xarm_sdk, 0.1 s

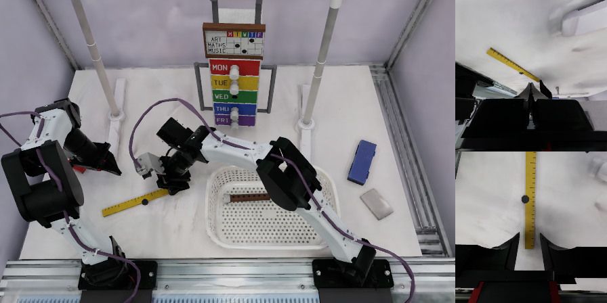R 252 190 33, -24 63 -74, 93 37 2, 45. L 270 338 90, -6 -19 -98, 96 -27 0, 0. Camera -175 0 944, 51 2 -86, 0 -100 -2
right.set_servo_cartesian([252.2, 190.5, 33.4, 178.4, -42.2, 112.8])
right.set_gripper_position(431)
left.set_servo_cartesian([270.0, 338.3, 89.7, -180.0, 11.5, 74.2])
left.set_gripper_position(0)

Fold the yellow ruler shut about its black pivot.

right.set_servo_cartesian([252.5, 188.6, 20.5, 179.6, -41.1, 111.6])
right.set_gripper_position(436)
left.set_servo_cartesian([269.8, 338.2, 89.8, -179.9, 11.5, 74.3])
